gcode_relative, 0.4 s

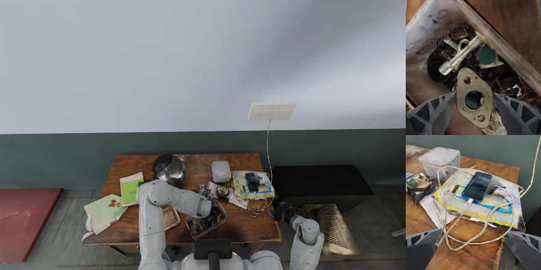R 354 -412 180, 74 30 -60, 38 -93 0, 79. L 336 -2 85, 11 -16 -98, -95 27 -16, 46. Camera -71 31 1301, 68 -1 -74, -2 -100 0

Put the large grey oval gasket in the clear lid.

T2 G91 G1 X-4.0 Y37.6 Z49.0 A0.0 B0.0 C0.0 S37.2
